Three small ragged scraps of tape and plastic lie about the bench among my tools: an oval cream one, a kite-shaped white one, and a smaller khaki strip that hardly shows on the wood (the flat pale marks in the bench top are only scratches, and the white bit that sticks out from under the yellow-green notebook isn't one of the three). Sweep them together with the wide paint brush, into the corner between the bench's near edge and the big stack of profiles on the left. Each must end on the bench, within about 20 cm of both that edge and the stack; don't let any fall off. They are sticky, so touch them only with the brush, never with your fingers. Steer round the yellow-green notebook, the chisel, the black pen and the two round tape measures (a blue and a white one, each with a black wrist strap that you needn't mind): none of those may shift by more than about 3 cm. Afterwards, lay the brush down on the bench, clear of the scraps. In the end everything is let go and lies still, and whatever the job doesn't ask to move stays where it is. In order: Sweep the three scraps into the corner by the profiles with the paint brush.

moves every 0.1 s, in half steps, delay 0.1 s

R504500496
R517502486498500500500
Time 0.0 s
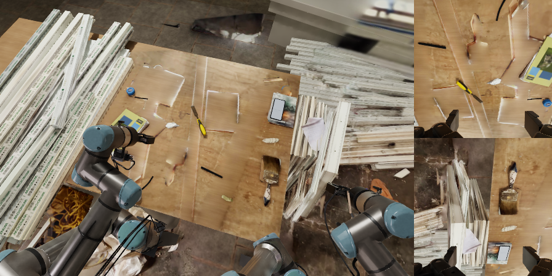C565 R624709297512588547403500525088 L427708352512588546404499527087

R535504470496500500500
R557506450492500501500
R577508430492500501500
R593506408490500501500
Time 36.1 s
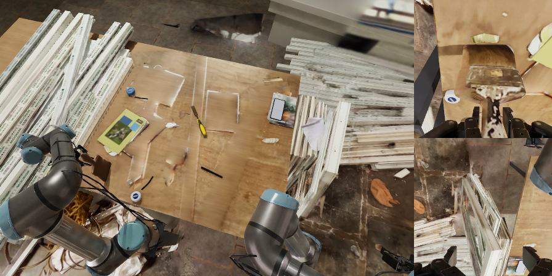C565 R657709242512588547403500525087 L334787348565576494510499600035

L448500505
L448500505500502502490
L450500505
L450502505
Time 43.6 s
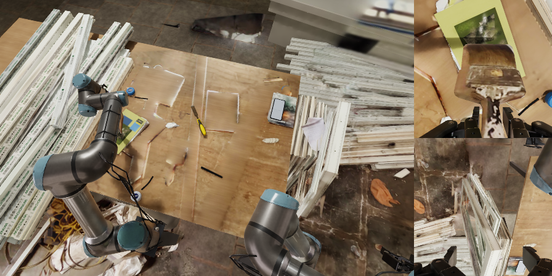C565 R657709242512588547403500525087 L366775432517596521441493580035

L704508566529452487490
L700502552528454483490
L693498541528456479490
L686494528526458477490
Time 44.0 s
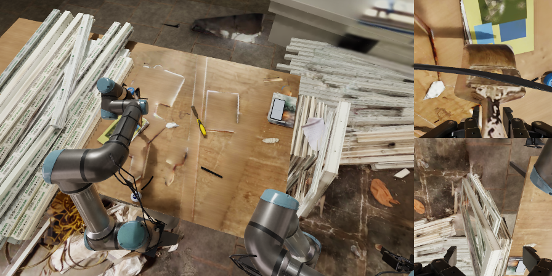C565 R657709242512588547403500525087 L390776441515592536426487566035

L677490518526462475490
L666488507523466474490
L653486501521468472490
L638486494519472472490
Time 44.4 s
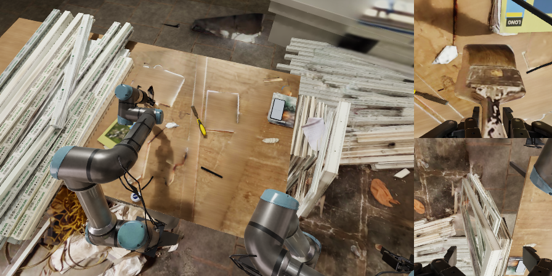C565 R657709242512588547403500525087 L412775444517586548415488551035

L622486490516476474490
L605486487514480477490
L587488487510484481490
L567490489508488483490
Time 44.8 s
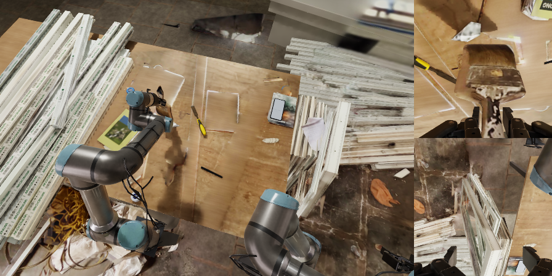C565 R657709242512588547403500525087 L427773444521580556409495541035

L547494491505490487490
L529496493503494492490
L516498496
L508500497
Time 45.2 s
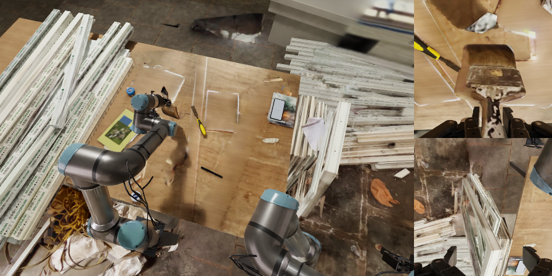C565 R657709242512588547403500525087 L434772443523577559407499537035

hold
hold
hold
hold
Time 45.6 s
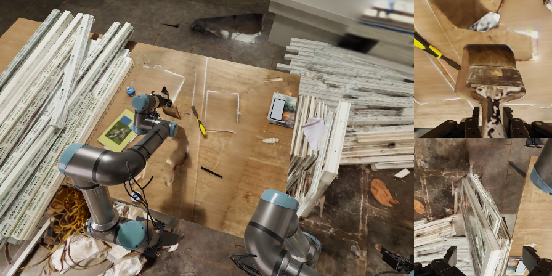C565 R657709242512588547403500525087 L434772443523577560407500536035

hold
L500512504
L501522508
L501534512
L504544516
L504542516
L504542518
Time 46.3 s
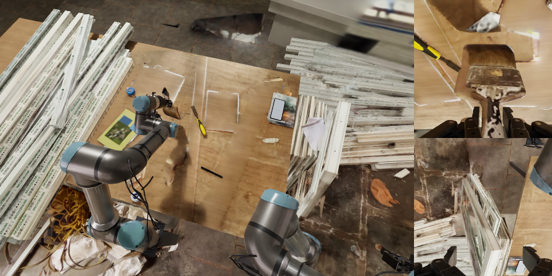C565 R657709242512588547403500525087 L435776443523577560407500536035

L504544518
L504546518
L504548518
L504544518
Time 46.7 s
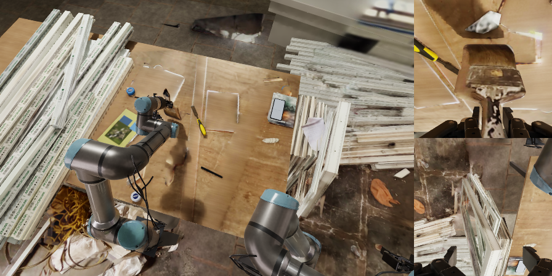C565 R657709242512588547403500525087 L435780445523577560407500536035

L501538512
L499534506
L496524496
L493518489
